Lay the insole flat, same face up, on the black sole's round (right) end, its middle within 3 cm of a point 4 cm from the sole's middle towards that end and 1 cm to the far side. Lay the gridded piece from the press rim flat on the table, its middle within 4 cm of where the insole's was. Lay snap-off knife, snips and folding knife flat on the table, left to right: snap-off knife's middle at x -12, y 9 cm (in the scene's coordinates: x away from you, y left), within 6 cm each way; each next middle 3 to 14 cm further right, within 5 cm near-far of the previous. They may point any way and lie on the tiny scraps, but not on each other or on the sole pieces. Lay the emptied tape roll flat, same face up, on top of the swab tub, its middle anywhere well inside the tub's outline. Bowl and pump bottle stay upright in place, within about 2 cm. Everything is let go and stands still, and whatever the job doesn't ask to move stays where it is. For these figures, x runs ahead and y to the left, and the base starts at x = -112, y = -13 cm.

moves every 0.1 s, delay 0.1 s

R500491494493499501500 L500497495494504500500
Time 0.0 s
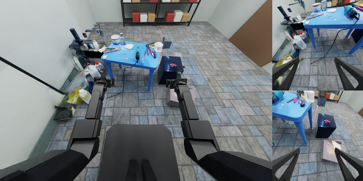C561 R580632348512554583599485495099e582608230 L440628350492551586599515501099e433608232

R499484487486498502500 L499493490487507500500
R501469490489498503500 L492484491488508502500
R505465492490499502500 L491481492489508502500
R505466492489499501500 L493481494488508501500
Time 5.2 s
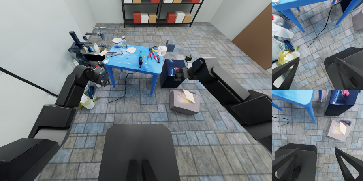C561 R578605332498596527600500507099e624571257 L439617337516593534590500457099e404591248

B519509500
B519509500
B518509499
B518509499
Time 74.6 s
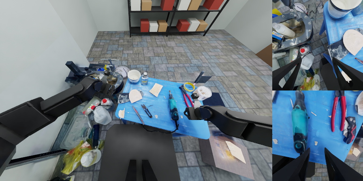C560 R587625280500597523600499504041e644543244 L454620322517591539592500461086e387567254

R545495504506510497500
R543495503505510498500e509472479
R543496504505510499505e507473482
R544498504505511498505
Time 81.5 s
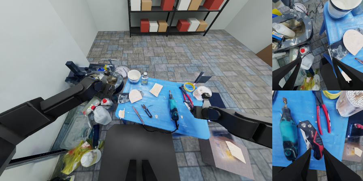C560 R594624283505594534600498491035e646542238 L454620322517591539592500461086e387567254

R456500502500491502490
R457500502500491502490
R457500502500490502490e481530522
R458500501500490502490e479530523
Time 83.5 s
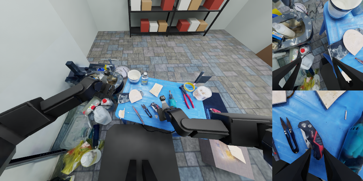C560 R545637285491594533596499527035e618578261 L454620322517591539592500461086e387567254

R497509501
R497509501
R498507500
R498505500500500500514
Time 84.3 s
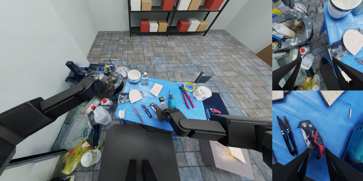C560 R545640285490594534596500527044e617579259 L454620322517591539592500461086e387567254

R499502501
R499501500
hold
hold
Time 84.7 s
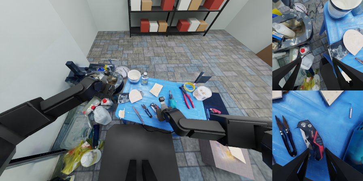C560 R545640285491594534596500527044e617579260 L454620322517591539592500461086e387567254

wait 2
R500486500
R501473501
R503463508502498501500
R509463511
R520472514500499499500
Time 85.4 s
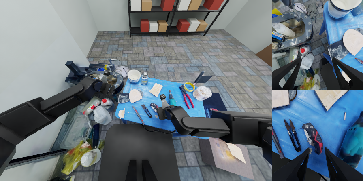C560 R545632286491595531596501526044e618576263 L454620322517591539592500461086e387567254

R524479516498499498500e523475496
R529486521498500498500e524475490
R531490526499501499500
R534494526498502497500
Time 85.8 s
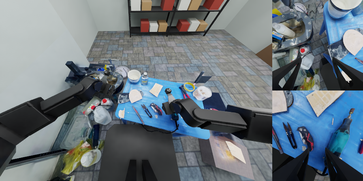C560 R553625290490596525595502530044e626567262 L454620322517591539592500461086e387567254

R536495530500502497500
R535497528499501497500
R538498527499502496500
R536497528499502497496
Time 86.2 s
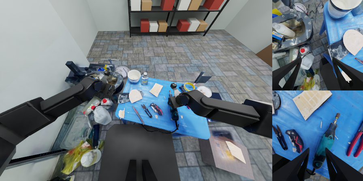C560 R562625297491597521595502531044e633559260 L454620322517591539592500461086e387567254

R536498527498502497500
R538498527498502496500
R538497528499503496500
R537497527498503496500
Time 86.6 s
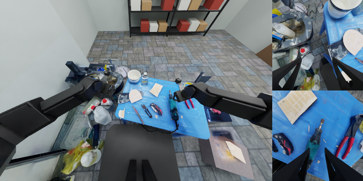C560 R575625307493598516595502532041e637551259 L454620322517591539592500461086e387567254

R537497526498502497500
R537497527498502497500e504492497
R540497525498503496500e503493498
R537498525498503497500
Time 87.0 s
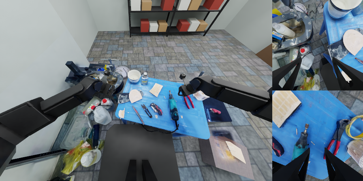C560 R586625316495599511595501533041e638547259 L454620322517591539592500461086e387567254

R537498524497502497500
R538496527498502497495
R537497525498502497495
R536498525498502497500
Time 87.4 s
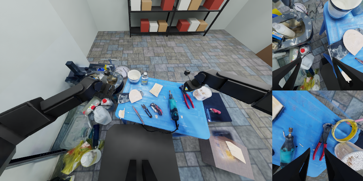C560 R598625324497600506594501533038e638545261 L454620322517591539592500461086e387567254

R533498525497502498500
R531499525497502498500
R533499524497502497500
R534500523497502497500
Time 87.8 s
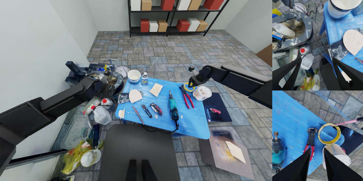C560 R609624333499600501594501534037e636544265 L454620322517591539592500461086e387567254

R534501522496502497500
R523502513497502497500
R521504511498503497495
R520506509497500498495
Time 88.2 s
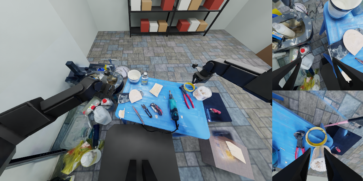C560 R619624340500600497594501533036e633544271 L454620322517591539592500461086e387567254

R520506512497501498500
R516503508498502497500
R513506503498501497500
R509508502
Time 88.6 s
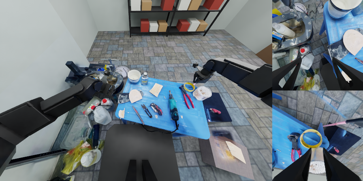C560 R623627343500600494595502533032e629544276 L454620322517591539592500461086e387567254

R508509502
R507507502
R508506502
R508506502
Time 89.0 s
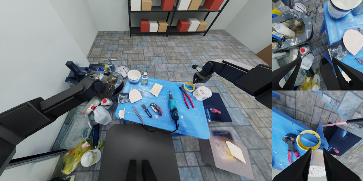C560 R625630344500600493594502533032e627546278 L454620322517591539592500461086e387567254

R507506502
R506504502
R505501501e498495505
R504499501e500494503
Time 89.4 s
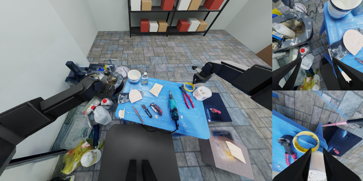C560 R626633344501600493595501533032e626546279 L454620322517591539592500461086e387567254

R503497501
R504498500
R504498500
R503498500
R502499501
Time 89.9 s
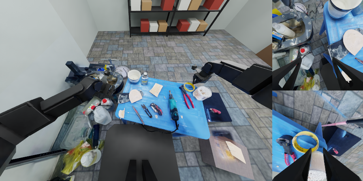C560 R626632344502600493594501533032e625546280 L454620322517591539592500461086e387567254

hold
hold
hold
hold
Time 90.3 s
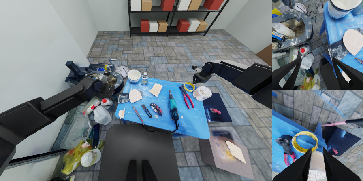C560 R627632344502600493594500533032e625545280 L454620322517591539592500461086e387567254

R501509498
R502517497
R502522494
R499523494
R499519493
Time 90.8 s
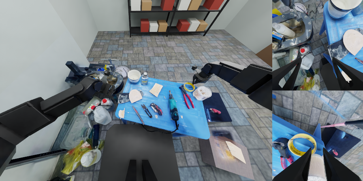C560 R628636345502600495594500533032e624547282 L454620322517591539592500461086e387567254

R500514494
R500508495499500500495
R499507495499500500495
R498506495499500500492
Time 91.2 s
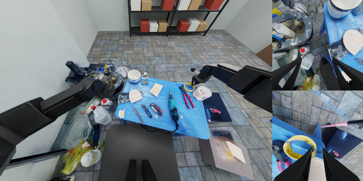C560 R628639345502600495595500532029e622548283 L454620322517591539592500461086e387567254

R499505495499500500492
R498505496499499500492
R498505496499499500492
R499504497499500500492
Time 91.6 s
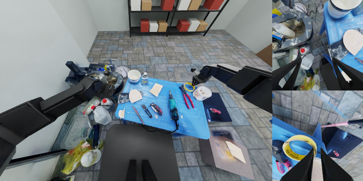C560 R628640344502600495595500532017e622549282 L454620322517591539592500461086e387567254

R499502498500500500494
R498501500500500500495
R499500500500499500495
R500499501500500500495
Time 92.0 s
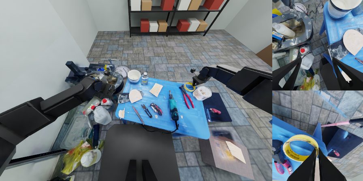C560 R628641343502600494595500532006e622549282 L454620322517591539592500461086e387567254

R500499501500500500495
R499499501500500500495
R499499501500500500506
R497484504
R496468506
R495457509
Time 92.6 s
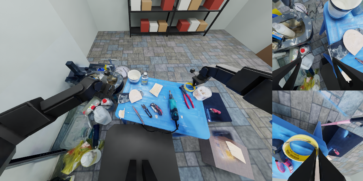C560 R627639343504600491594499533005e623548282 L454620322517591539592500461086e387567254

R498450513504500502500
R495453512503500502500
R493456511
R495471509
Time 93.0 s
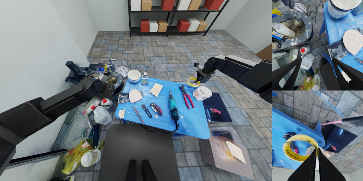C560 R627625345504600491595499532005e628542279 L454620322517591539592500461086e387567254

R498485506503500501500
R501495500
R502496500
R503496500
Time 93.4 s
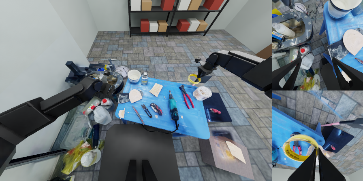C560 R624618347503600494594499534005e629539278 L454620322517591539592500461086e387567254

R503497500
R503498499
R501498500
hold
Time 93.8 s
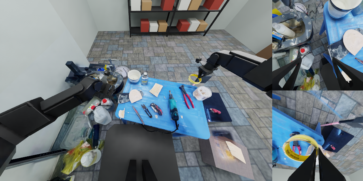C560 R625617347503600494594499533005e629539278 L454620322517591539592500461086e387567254

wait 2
R506500489
R513499477
R520500469
R519502468
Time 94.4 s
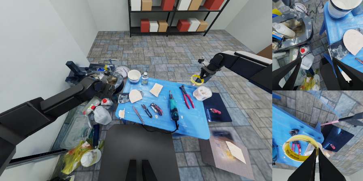C560 R627616344503600495595499533005e632538274 L454620322517591539592500461086e387567254

R514502471
R513501472
R513502472
R512502475
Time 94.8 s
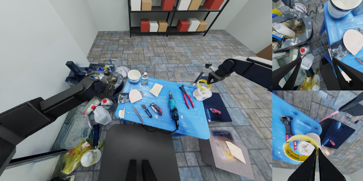C560 R636616331503600494595499532005e639535263 L454620322517591539592500461086e387567254

R508502481
R505507487e503494495
R502511492e500498500
R504513490
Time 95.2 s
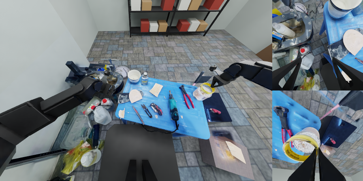C560 R639617324502600495595500532005e642532258 L454620322517591539592500461086e387567254

R504510494
R505510493
R504511492
R505512493
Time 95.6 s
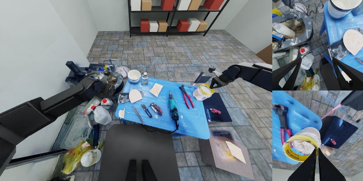C560 R639619324501600496594500533005e642533258 L454620322517591539592500461086e387567254

R505513494
R504513494
R503510494498499499521
R501508496498499499521
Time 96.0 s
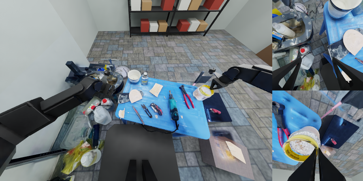C560 R640621323501600496595500532009e642533258 L454620322517591539592500461086e387567254

R502507497498500499513
R501507497
R500507497
R499507497
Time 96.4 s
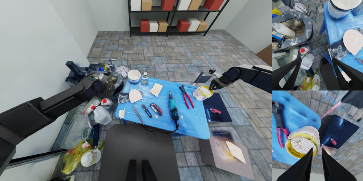C560 R640621323501600496595500532024e642533258 L454620322517591539592500461086e387567254

R500505497
R501503498
R501501499
hold
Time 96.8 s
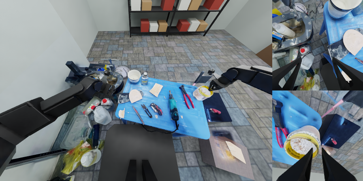C560 R640623322501600494595500532024e642534258 L454620322517591539592500461086e387567254

hold
R499487497
R499473495
R497464490501499500517
R497461487503500501517
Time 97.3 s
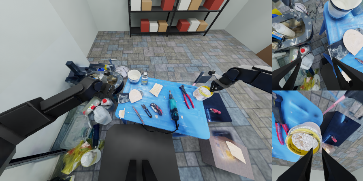C560 R641619319504600491594500533028e643531256 L454620322517591539592500461086e387567254

R491465483503499502540
R489469479503499501533
R489476484503499502540
R491483489502499502531
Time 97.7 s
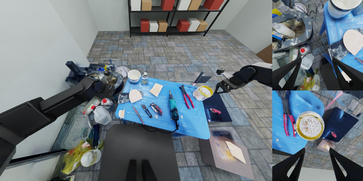C560 R639609311504600492595499532075e647524246 L454620322517591539592500461086e387567254

R494488494502500501519
R495490494501499501506
R497491493
R498491494
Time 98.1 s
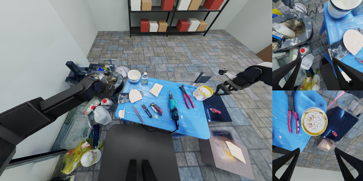C560 R638606307504600493594499534098e648521242 L454620322517591539592500461086e387567254

R497491494
R497491495
R498493497
R498494499
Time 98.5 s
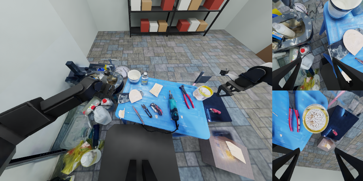C560 R637605305504600493594499534098e648520240 L454620322517591539592500461086e387567254

R499495500
R499495500
R499495500
R499495500
R500496501
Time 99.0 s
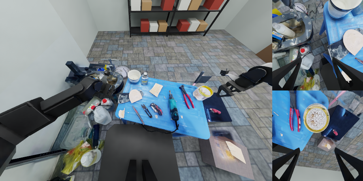C560 R637604305504600493594499534098e649519240 L454620322517591539592500461086e387567254

R500497501
hold
hold
hold
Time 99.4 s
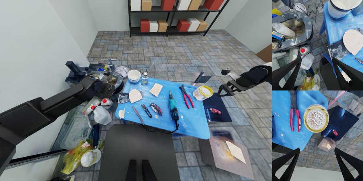C560 R637604305503600493594499533098e649519240 L454620322517591539592500461086e387567254

hold
hold
hold
hold
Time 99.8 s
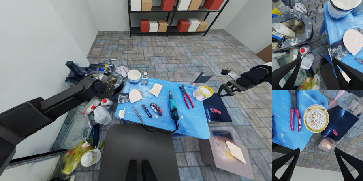C560 R637603305503600494594499533098e649519239 L454620322517591539592500461086e387567254

hold
hold
hold
hold
